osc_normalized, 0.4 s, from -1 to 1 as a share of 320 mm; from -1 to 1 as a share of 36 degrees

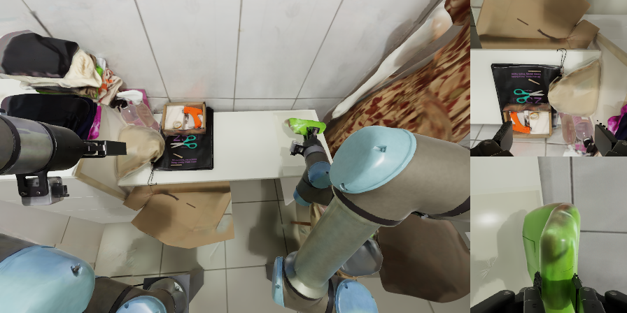R 601 -333 128, 87 -24 -43, 41 -12 90, 30. L 374 329 411, 46 0 -89, 0 100 0, 87. Camera 144 48 798, 46 -6 -89, -6 -100 3

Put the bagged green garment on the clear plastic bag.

[-0.038, 0.000, -0.060, 0.000, -0.006, 0.035, 1.00, 0.000, 0.000, 0.000, 0.000, 0.000, 0.000, -1.00]
